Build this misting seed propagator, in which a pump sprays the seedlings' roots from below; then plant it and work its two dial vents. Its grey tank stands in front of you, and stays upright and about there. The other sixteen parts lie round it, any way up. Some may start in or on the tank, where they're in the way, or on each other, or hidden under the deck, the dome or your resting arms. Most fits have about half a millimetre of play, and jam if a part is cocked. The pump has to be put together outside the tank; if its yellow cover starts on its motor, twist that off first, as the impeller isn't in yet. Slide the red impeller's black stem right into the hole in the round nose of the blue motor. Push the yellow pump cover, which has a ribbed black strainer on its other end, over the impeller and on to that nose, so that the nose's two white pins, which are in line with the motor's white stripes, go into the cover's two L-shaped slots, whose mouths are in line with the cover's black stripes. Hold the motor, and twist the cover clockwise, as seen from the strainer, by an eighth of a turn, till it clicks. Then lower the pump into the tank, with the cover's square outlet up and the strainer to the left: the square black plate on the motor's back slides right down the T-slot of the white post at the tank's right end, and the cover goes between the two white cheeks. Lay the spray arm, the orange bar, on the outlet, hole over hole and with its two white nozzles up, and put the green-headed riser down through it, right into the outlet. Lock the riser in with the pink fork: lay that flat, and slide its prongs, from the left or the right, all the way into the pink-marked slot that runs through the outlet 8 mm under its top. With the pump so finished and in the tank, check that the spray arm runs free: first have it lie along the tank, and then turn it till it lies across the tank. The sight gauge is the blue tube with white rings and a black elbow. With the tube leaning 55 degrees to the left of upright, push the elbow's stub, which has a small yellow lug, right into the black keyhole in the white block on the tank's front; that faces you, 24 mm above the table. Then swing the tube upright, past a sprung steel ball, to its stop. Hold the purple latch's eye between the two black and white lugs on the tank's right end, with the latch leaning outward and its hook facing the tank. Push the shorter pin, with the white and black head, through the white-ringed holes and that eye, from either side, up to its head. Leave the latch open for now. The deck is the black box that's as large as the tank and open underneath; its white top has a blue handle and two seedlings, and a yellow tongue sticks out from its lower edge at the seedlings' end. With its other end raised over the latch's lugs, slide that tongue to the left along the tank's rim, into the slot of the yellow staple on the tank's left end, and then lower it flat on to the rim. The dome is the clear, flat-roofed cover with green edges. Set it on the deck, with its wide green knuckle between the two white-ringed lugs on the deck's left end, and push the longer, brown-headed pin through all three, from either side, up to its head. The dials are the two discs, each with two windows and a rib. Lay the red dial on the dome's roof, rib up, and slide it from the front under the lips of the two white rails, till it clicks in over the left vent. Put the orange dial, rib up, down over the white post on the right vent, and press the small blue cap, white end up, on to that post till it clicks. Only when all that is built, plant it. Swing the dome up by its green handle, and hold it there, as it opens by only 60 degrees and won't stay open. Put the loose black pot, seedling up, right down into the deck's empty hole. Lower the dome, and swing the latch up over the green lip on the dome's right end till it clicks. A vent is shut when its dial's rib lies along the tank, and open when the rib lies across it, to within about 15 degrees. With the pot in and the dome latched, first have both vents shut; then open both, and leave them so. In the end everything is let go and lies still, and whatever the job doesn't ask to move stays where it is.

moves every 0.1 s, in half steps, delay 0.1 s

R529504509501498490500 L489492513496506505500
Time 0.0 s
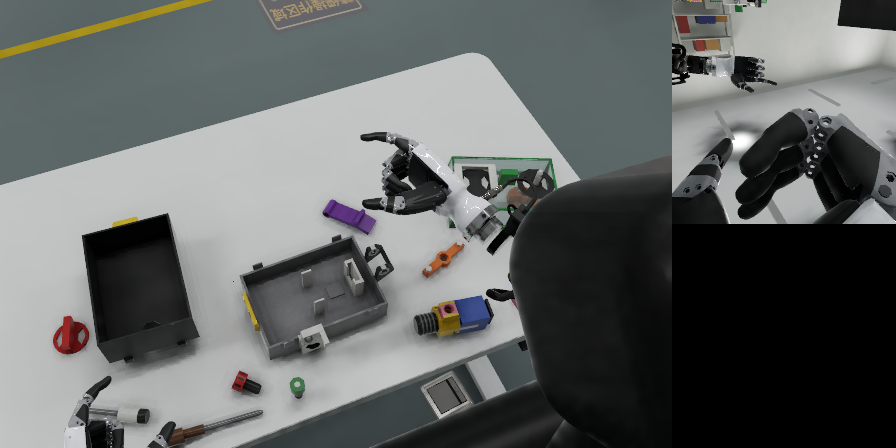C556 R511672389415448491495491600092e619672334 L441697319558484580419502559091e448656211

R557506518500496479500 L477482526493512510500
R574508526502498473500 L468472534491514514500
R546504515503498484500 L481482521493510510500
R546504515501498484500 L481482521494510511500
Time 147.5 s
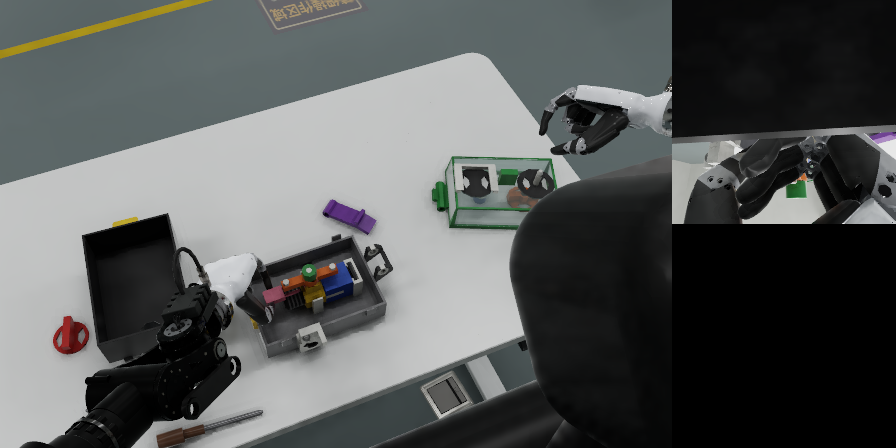C556 R576680409407527476476501597029e636617338 L476725371569571514482499598022e438651284

hold
hold
L505500504
L507498504
L509498505
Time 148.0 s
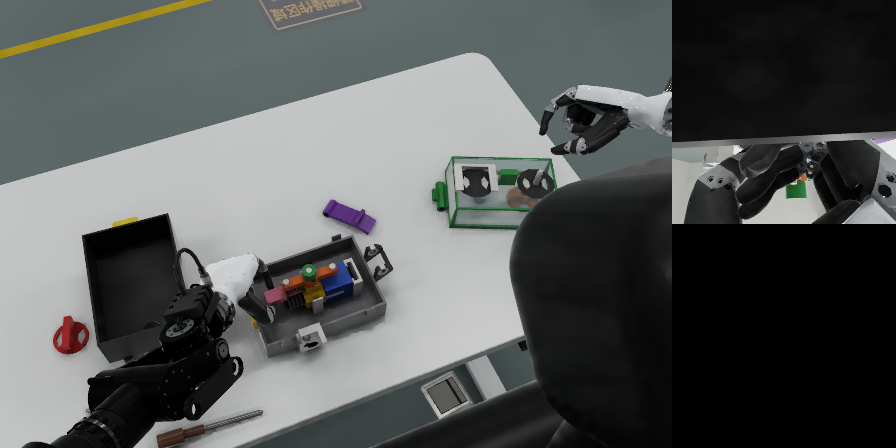C556 R576680409407527476476501597029e636617338 L476726371569571514481499598022e438651284

L511498506
L511496506
L510496507
L513496506
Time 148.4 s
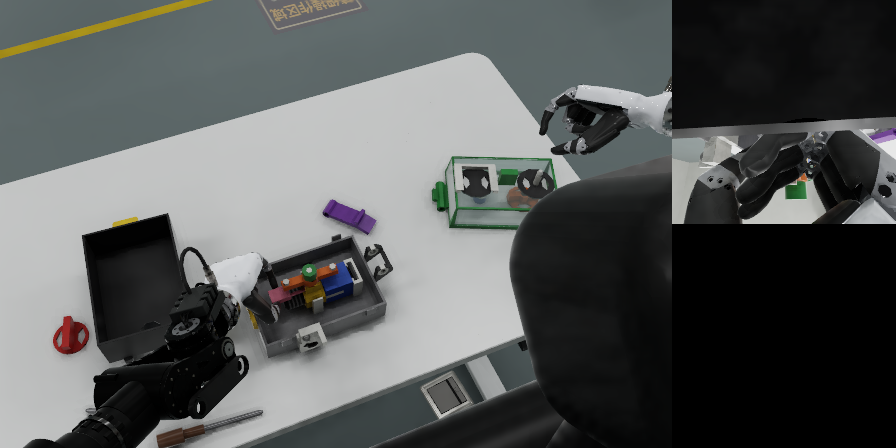C556 R576680409407527476476501597029e636617338 L478726372569571514481499598022e439652285

L515498507
L513498504
L511496504
L515496505
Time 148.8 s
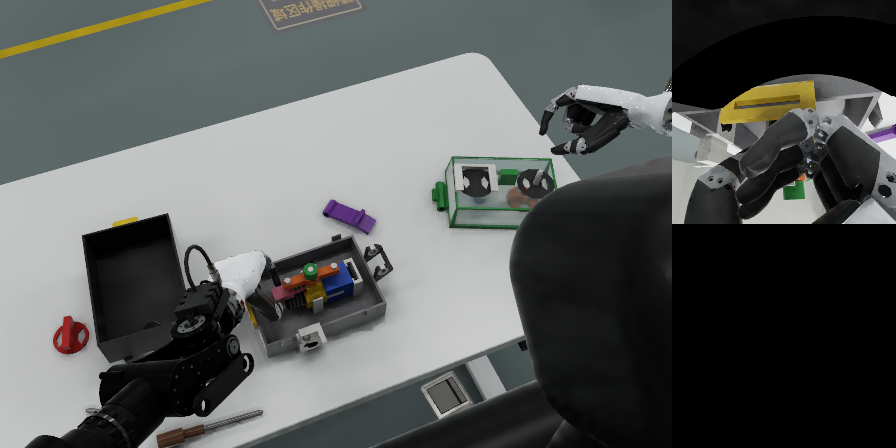C556 R576680409407527476476501597029e636617338 L479726373569571514480499598022e440652286

L515496505
L517496506
L500500500500500500490
L500500500
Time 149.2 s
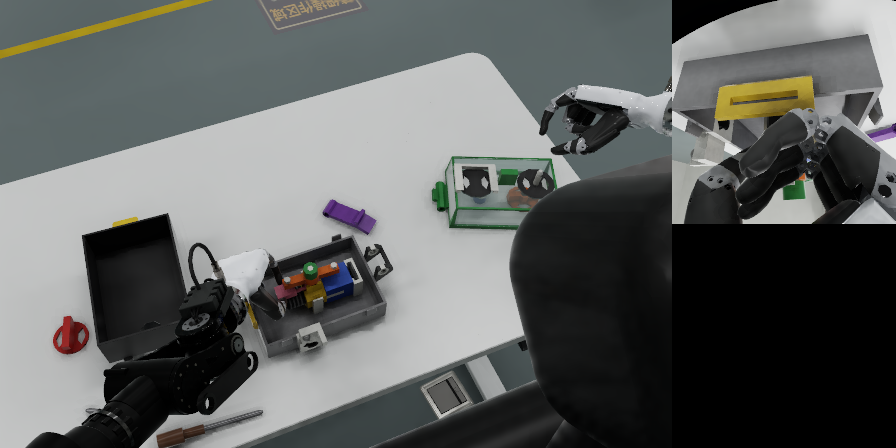C556 R576680409407527476476501597030e636617338 L480726373569571514480499598022e440652287

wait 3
L500496500498498506490
L499494497497494510490
L503494499498496506490
L504496501
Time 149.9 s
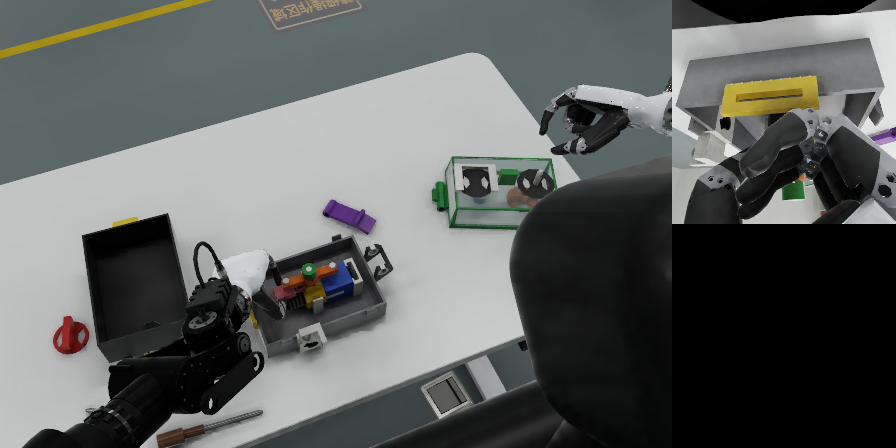C556 R576680409407527476476501597030e636617338 L480725373566574515478500597022e440651287

hold
L501496503
hold
L505498504
L510500503
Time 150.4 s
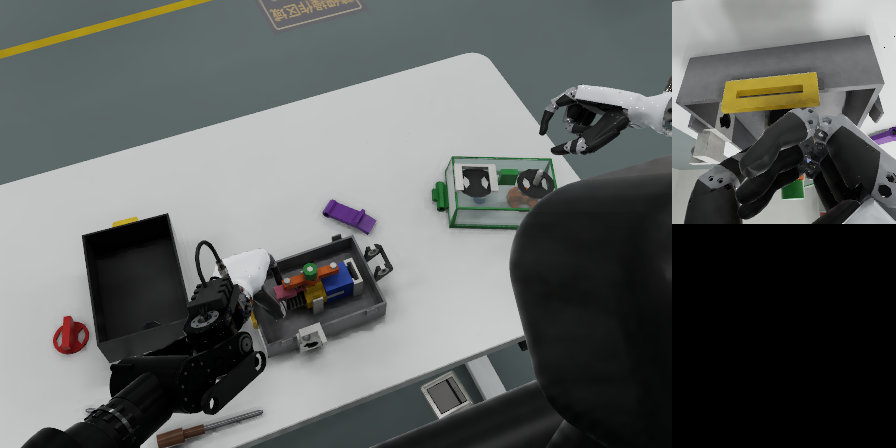C556 R576680409407527476476501597030e636617338 L480725373566574515478500597022e441651287

L508500502
L507498504
L511498506
L509498505
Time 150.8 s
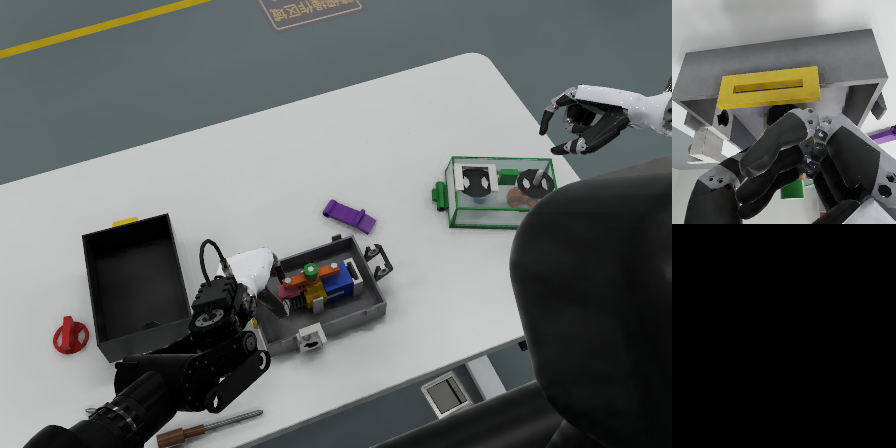C556 R576680409407527476476501597030e636617338 L482725373566574515478500597022e441652288

L510500503
L509500505
L507500504
L504500501
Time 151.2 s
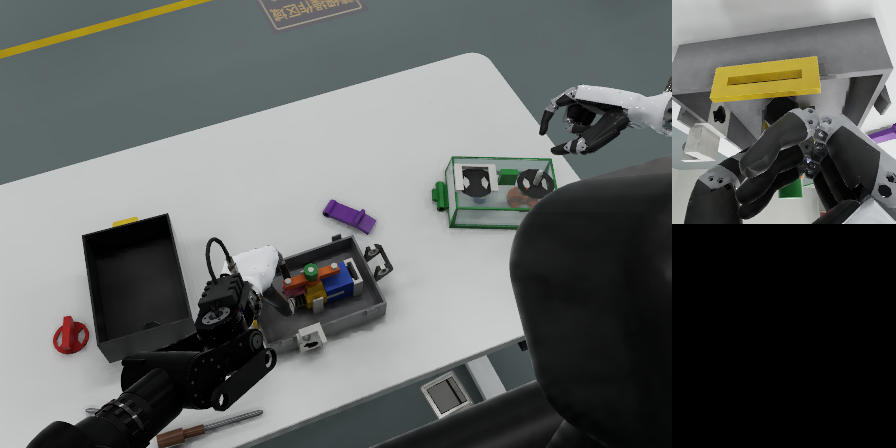C556 R576680409407527476476501597030e636617338 L483725374566574515478500597021e442652289

hold
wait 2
L500498500500500500529
L499498497500500500529
L498498499500500500520
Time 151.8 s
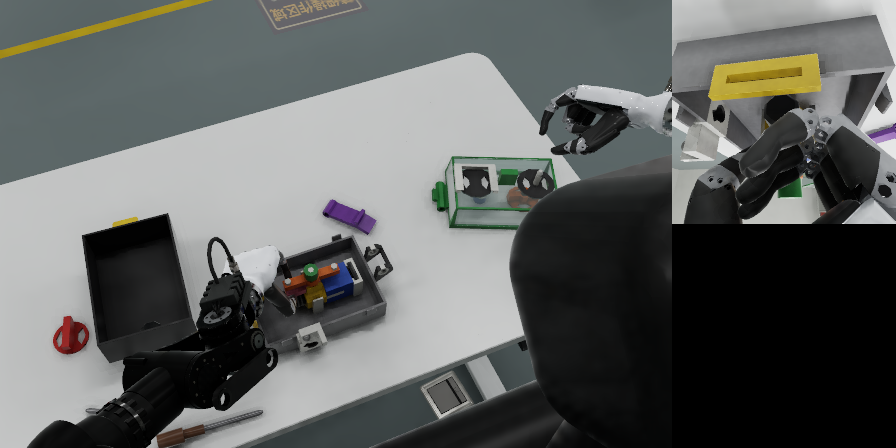C556 R576680409407527476476501597030e636617338 L484725374566574515478500598038e442652289

L494500500500500500506
L494460500
L494422500
L494436504
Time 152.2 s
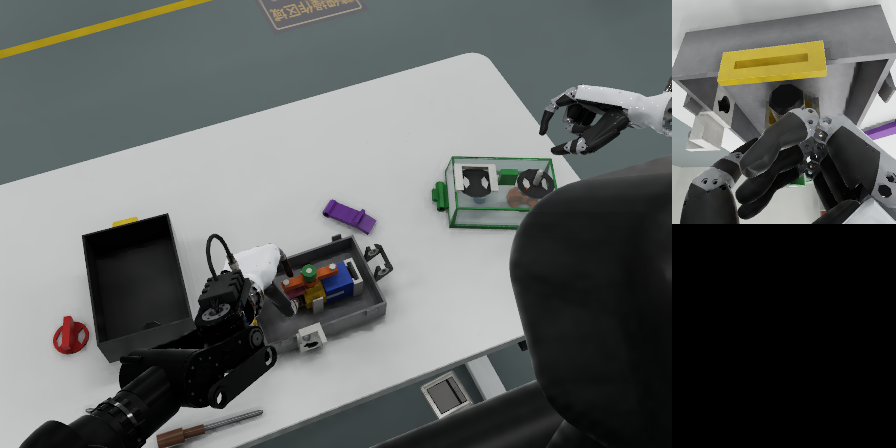C556 R576680409407527476476501597030e636617338 L484717374566573515478501598041e441650288

L493478502
L496502499
hold
hold
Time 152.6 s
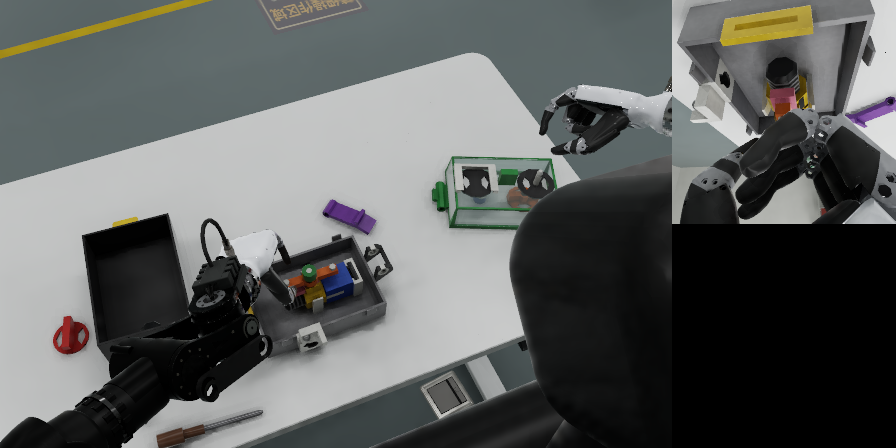C556 R576680409407527476476501597030e636617338 L483715374566574515478500598041e437646286

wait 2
R475512488511494499500 L475486488502496494500
R450524478521490499500 L451474476504492489500
R435532466521486499500 L432470470506488489500
R459522476513492500500 L454484479502492494500
R459520476513492500468 L456482480502494492500
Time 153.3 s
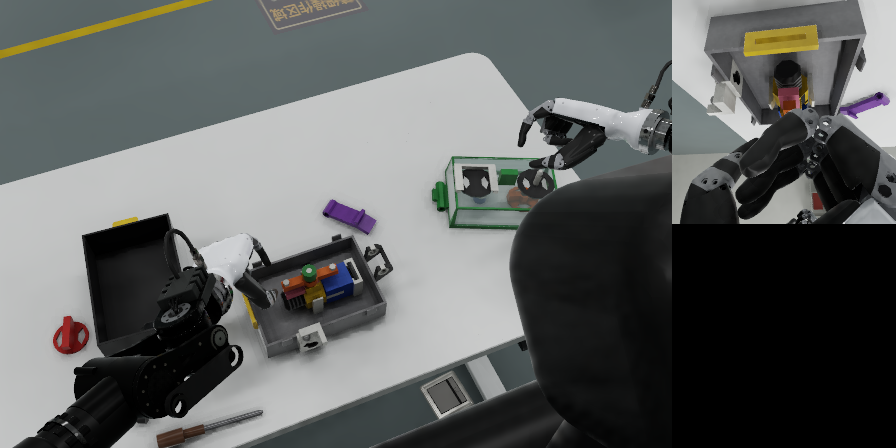C556 R567684405409531474469488594030e635618340 L474710370570569520473499596041e432643279

R449526475519490500468 L452472474506494489500
R434532464521486500491 L433472468506490489500
R459522476511492499500e498520508 L454484479502492492500
R460522474511492499500e498522508 L454484479502492492500
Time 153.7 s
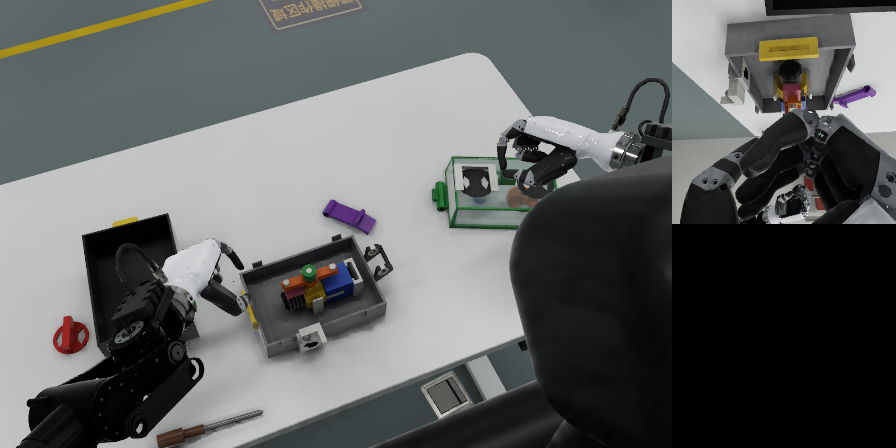C556 R557689400411535472463477590000e633621342 L465705365574563526469498595041e428640271

R451526476519490500500 L452474474504492489500
R436534465521486499500 L433470468504490489500
R459520476511492499500 L456484480502494494500
R460522474511492499500 L456484480502494494500
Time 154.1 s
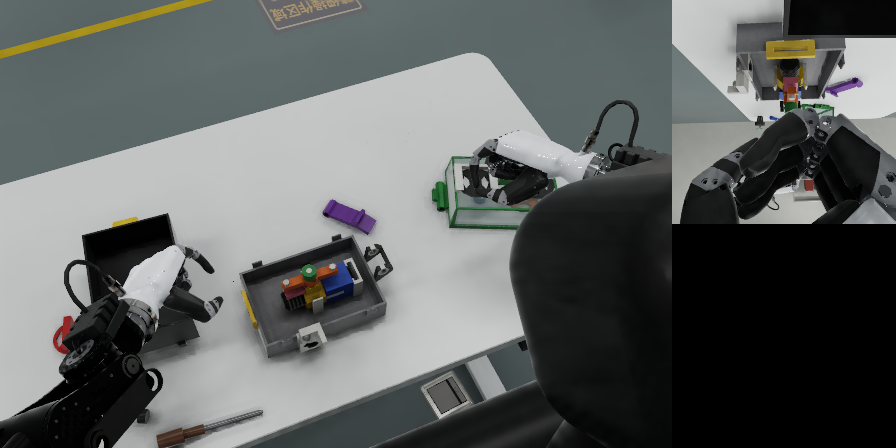C556 R548693396413539471457466583000e630625345 L456700361577556531464498593041e425637262

R449528475519490500500 L452474474504492489500
R434534462521486500500e477546518 L433470468506488487500
R462522475513492500500e494536504 L457486478502494492500
R462518479510494501500 L455488477502494494500
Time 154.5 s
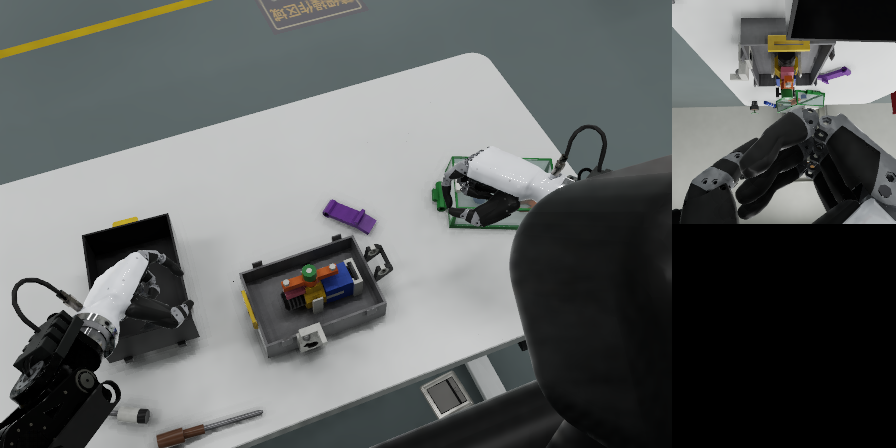C556 R539698391415544471451456575000e625631349 L448695356579549536460498592041e423633255

R449524475519490500500 L451474476504492489500
R436532465521488500500 L433470468504488489500
R461522477513494500500e495546496 L456484480502494494500
R464520482512494502500 L457486478502494494500
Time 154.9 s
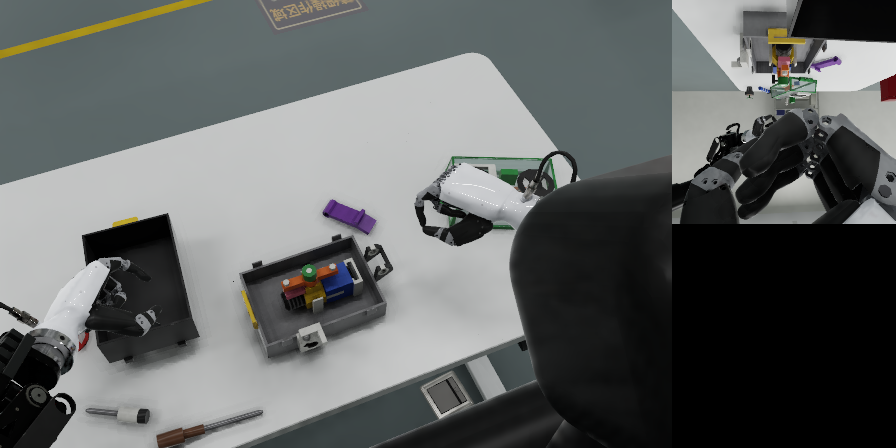C556 R530703386417548471446447565000e621639350 L439690352581542541455498590041e423630250

R450526478519490500500 L451474476504492489500
R437532467521488500500 L433470468504488489500
R462518481510494501500 L456484480504494495500
R462518481510494501500 L459486478502494494500
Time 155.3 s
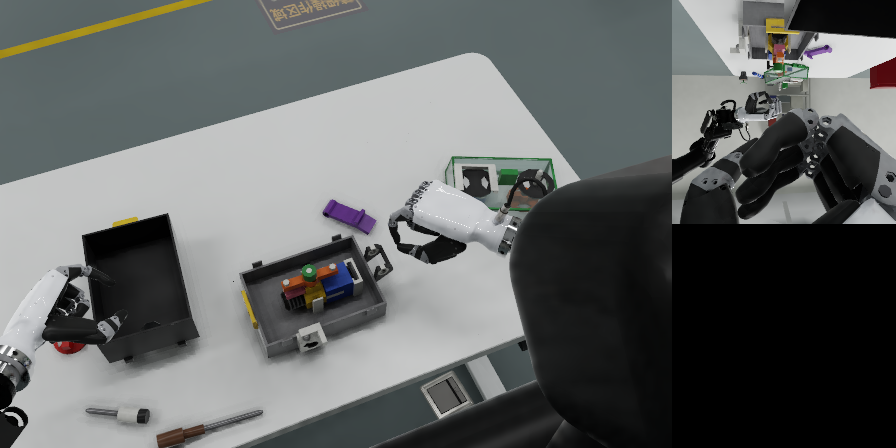C556 R522707382419552472442440555000e619648350 L431685348582535546452499587041e423627246

R450524478519492500500e473552491 L452476474503492490500
R436530465521488500500e466564489 L435470468506490489500
R462520481512494502500 L458482480502494494500
R464520482510496501500 L483498493
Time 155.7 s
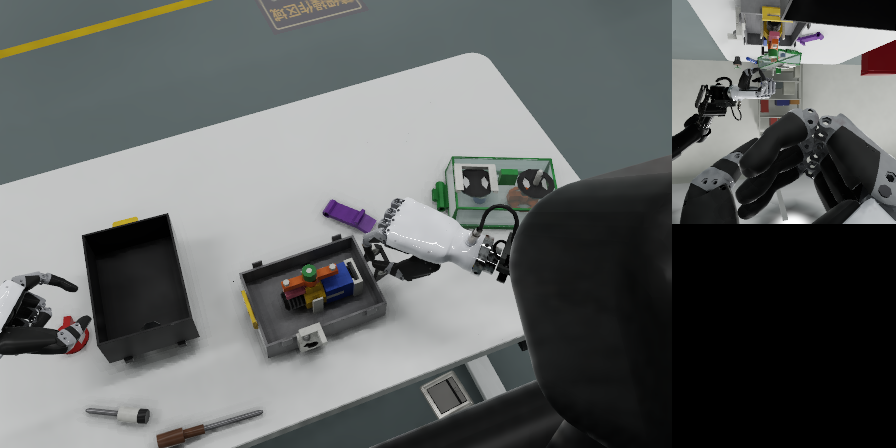C556 R512713377421556474439433542000e613658348 L421680343582528551447500585041e424625242

R459522483515494500500
R455522475515490500500e473548481
R465518485513494500500e483546476
R474516490508498501500
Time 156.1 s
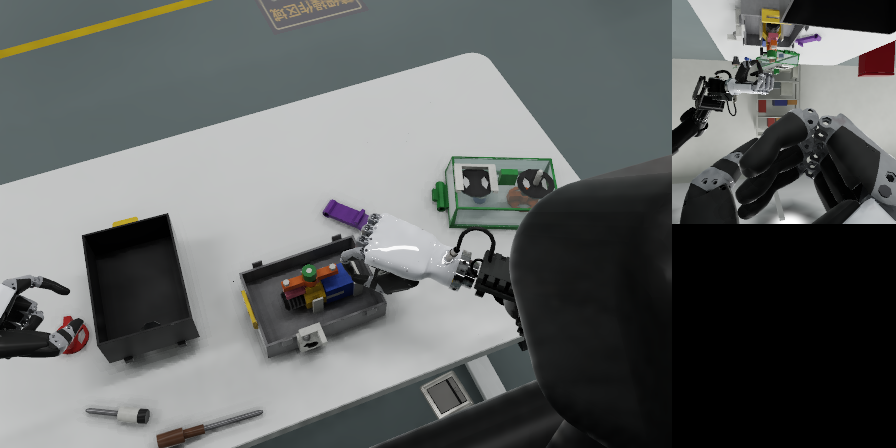C556 R505716374423559476436430532000e608663347 L420680343582528551447501585041e424624242

R483508493
R488508498
R491512503502498501500e493524483
R491514501e493528481
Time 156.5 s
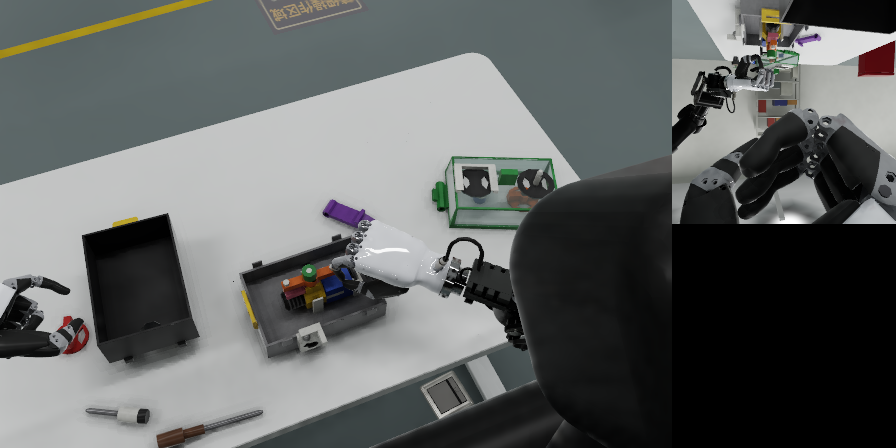C556 R502719374423560477436429528000e606668344 L421680343582528551447501585041e424624242

R494512504502500501500
R493510502
R491508501
R494508500
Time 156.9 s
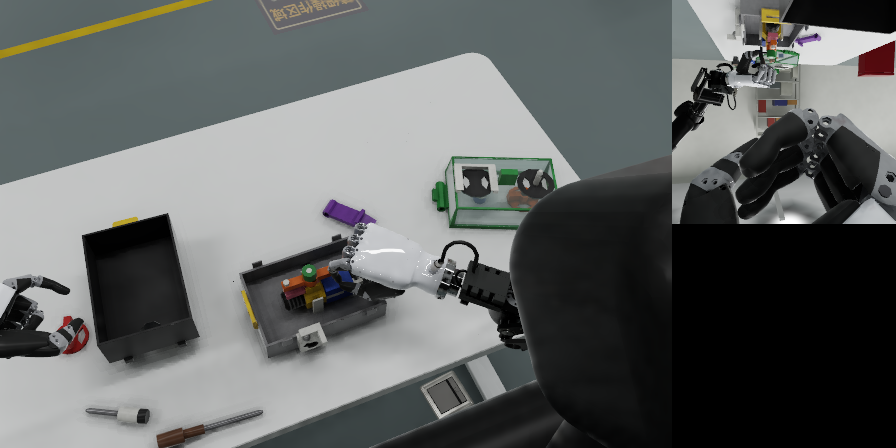C556 R501722375424560477436429528000e604671342 L421680343582528551447501585041e424624242

R494506500502498501500e494516487
R496504501e497514489
hold
hold
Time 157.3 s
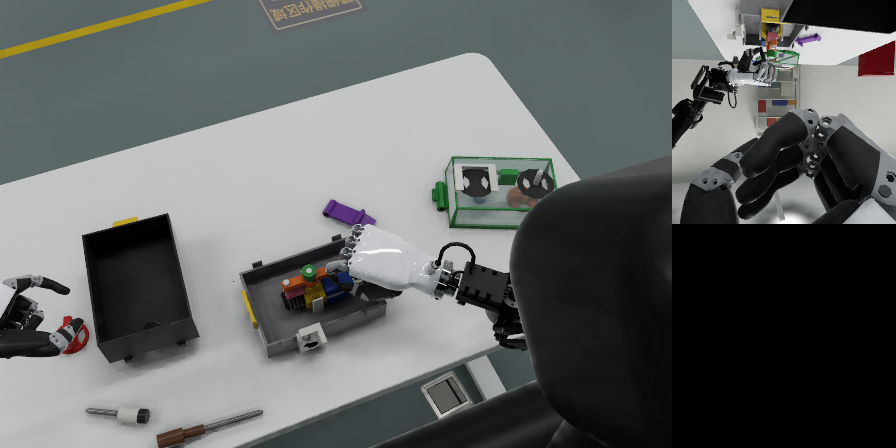C556 R500723375424561477435428526000e603673341 L421680343582528551447501585041e424624242

R497498497
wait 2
R496498505
R494498511
R496498511
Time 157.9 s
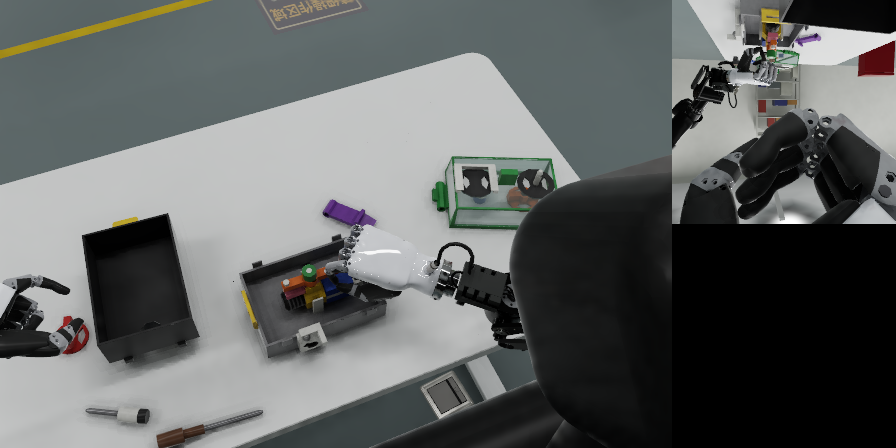C556 R500723376424560477435429527000e603673341 L421680343582528551447501585041e424624242

R497498510
R498500512
R498498514
R498498512e496510492
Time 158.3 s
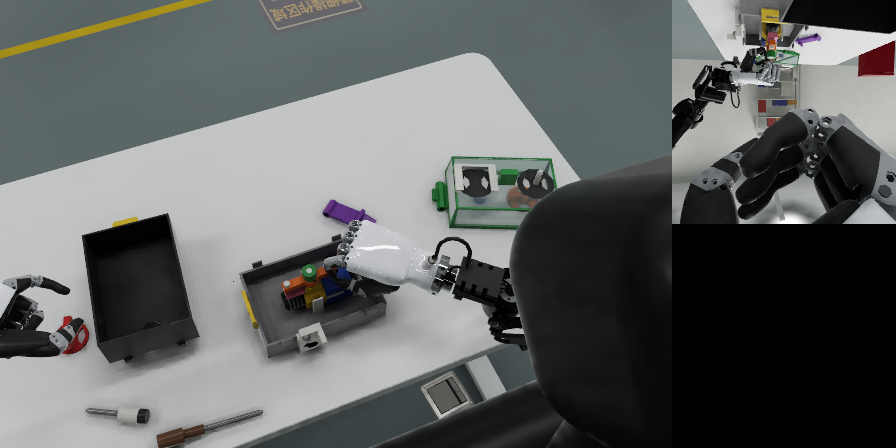C556 R499723377424560477435429527000e601673341 L421680343582528551447501585041e424624242

R498498512e497510491
R498502512
R498502512
R496500511
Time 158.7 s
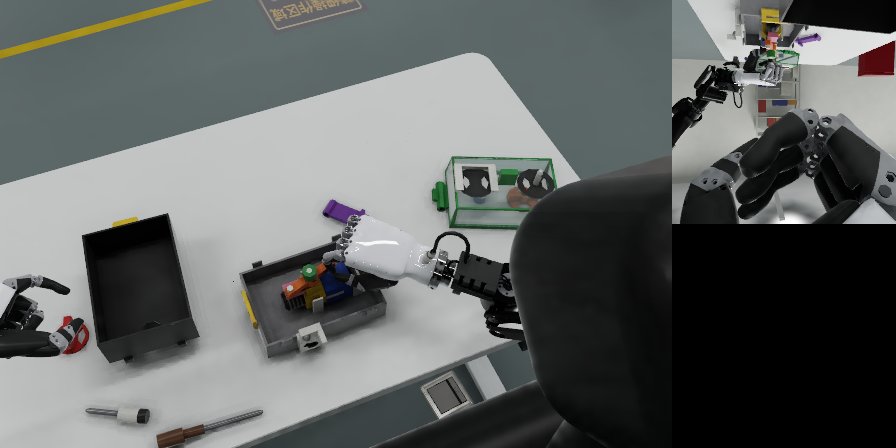C556 R499723379424560477435428526000e600674340 L421680343582528551447501585041e424624242

R494498513
R493498510
R493498510
R494498511
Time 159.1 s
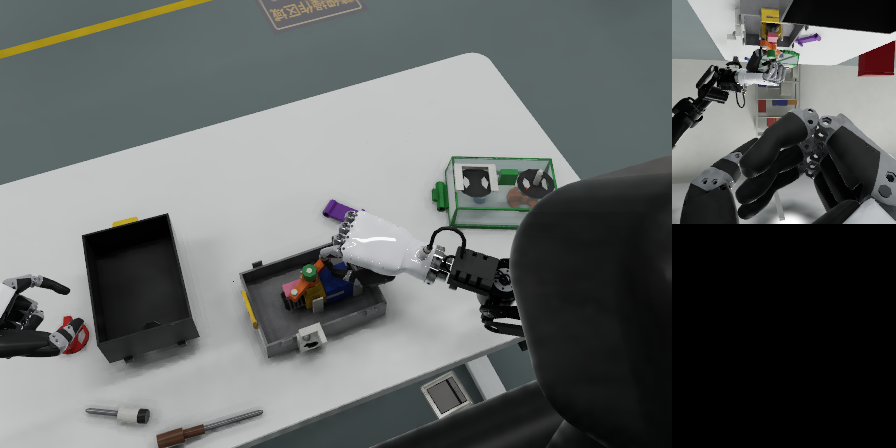C556 R498723381424560477435429527000e598674341 L421680343582528551447501585041e424624242

R493498510
R493498510e487508494
R491498510e487508494
R491500510
